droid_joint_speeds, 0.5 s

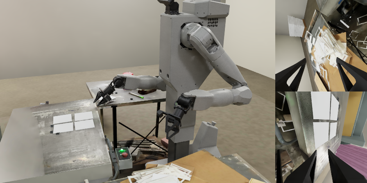R joints 2 -7 17 108 86 -22 56, 578 -124 150, 74 -1 -68, 67 -8 73, 32. L joints -38 17 27 -128 -52 33 39, 344 519 196, 66 44 -61, -36 -53 -77, 89. Torso joints -240. Base. Camera 947 1769 932, -31 -89 -34, -94 33 0

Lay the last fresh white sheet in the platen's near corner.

[0.15, -0.16, -0.10, 0.21, -0.08, 0.01, 0.06, 0.13, 0.00, 0.00, 0.00, 0.00, 0.00, 0.00, 0.00, 0.00, 0.000, 0.000, 0.000, 0.000]
